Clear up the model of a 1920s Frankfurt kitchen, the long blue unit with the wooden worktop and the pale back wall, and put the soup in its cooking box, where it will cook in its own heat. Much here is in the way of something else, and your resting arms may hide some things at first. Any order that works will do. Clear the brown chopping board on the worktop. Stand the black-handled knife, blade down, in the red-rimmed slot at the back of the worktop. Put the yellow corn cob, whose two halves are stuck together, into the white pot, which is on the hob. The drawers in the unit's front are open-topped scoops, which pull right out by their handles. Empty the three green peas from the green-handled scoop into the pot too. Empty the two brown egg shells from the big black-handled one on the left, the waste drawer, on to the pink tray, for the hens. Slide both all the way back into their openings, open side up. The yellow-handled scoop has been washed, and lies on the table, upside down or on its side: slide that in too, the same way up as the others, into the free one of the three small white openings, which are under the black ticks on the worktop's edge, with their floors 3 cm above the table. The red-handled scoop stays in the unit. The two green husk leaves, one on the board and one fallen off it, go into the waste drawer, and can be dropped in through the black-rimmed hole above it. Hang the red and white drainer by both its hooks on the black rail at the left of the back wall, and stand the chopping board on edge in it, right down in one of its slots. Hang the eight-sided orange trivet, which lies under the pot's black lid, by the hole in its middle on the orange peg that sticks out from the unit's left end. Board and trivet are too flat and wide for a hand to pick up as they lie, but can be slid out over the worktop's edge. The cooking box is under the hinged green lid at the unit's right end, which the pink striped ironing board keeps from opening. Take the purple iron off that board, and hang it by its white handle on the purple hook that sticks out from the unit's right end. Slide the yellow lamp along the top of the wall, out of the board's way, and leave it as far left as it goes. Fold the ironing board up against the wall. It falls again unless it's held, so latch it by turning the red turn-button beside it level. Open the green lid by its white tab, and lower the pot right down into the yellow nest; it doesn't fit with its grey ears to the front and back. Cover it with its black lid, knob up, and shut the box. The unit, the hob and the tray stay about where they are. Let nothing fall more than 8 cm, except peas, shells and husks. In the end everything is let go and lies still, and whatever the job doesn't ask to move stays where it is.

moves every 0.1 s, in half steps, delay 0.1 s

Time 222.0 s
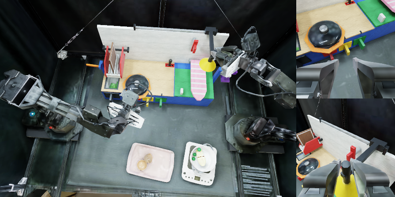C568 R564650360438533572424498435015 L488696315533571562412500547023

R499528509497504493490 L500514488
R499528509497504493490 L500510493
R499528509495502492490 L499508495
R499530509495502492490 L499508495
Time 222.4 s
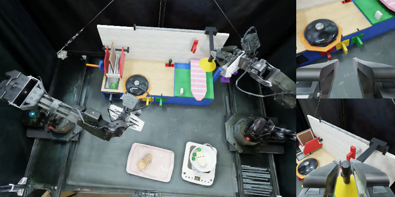C568 R563650360438532572424498436015 L488697313535570562412501548023

R499528509497502493490 L499508495
R499530509495504492490 L500508493
R499530509495504492490 L500508493
R499528509495502492490 L497508493
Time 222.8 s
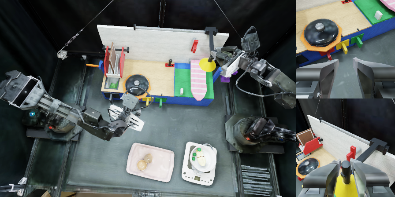C568 R563650360438532572424498436015 L488697313535570562412501548023

R501530510495502492490 L498508492
R499530509495502492490 L499510495
R499528509497504493490 L499508495
R501528510495504492490 L499508495
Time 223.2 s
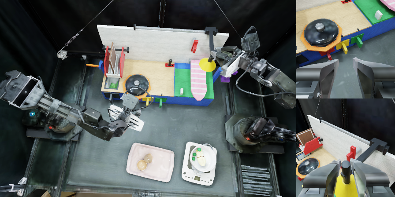C568 R563650360438532572424498435015 L488697313535570562412501548023

R499528509495502492490 L499508495
R499530509495502492490 L499508495
R473526509497502493490 L499508495
R446524512497502493490 L499506495
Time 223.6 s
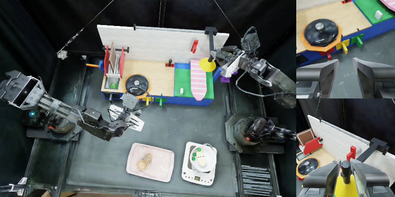C568 R563650360438532572424497436015 L488697313535570562412501548023

R407520514497502493490 L499508495
R386514515500502493490 L499506495
R374512515501502494490 L498506496
R372508514503502495490 L498506496
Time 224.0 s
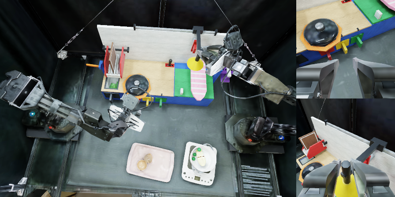C568 R547650361438533571424497436015 L488698313535570562413500549023

R374504515503502495490 L500506496
R375500513 L500504496
R375498513504500498490 L499504497
R378492512507500500490 L500504496
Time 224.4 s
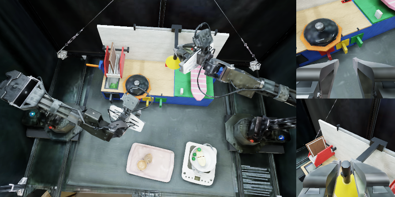C568 R524650362438534571424497435015 L488698313535570562413500549023

R376488511507500500490 L500504496
R378484512507502500490 L500504496
R392482509506502501490 L500504496
R409480508506502501490 L500504496
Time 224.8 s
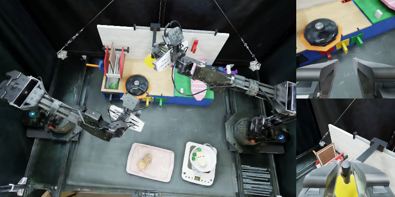C568 R502650364438533571424497435015 L488698313535570562413500549023

R435480507506502501490
R452480506506502501490
R466480505506502501490
R472482504506502501490
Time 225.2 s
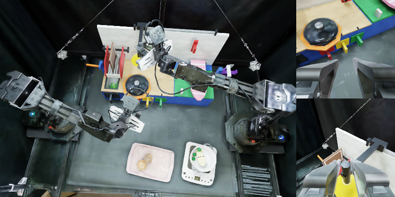C568 R489650365438533571424497435015 L488698313535570562413499549023

R486482503506502501490
R487482502507500504490
R489480503509498505514
R490482501507498504512
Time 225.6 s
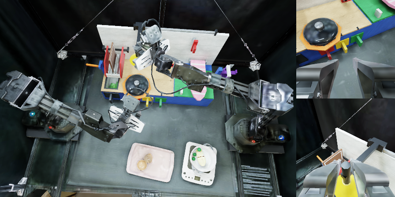C568 R488650365439534572423498436015 L488698313534570563413499549023

R492484498507498504509
R501490498
R503494499
R503494499
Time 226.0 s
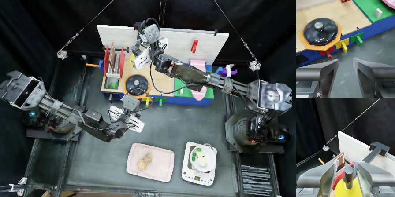C568 R486648365437532571425498434025 L488698313534570563413499549023

R524486484502502501511
R544478470503502502511
R580480453503502502506
R604488437
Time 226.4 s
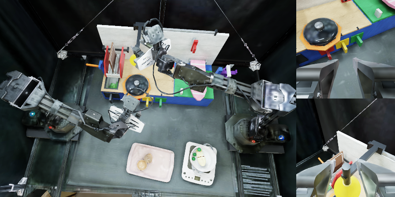C568 R490647363438531572424498435036 L488698313534570563413499549023

R623506429
R631526430504500498500
R631534435505500496500
R626538439503502495500
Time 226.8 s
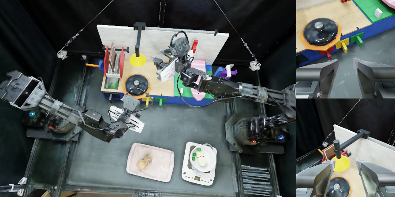C568 R510648352437531571424496435036 L488698313534570563413499549023

R594534454503502495500
R564526468505500496500
R534520486505500496500
R516514493
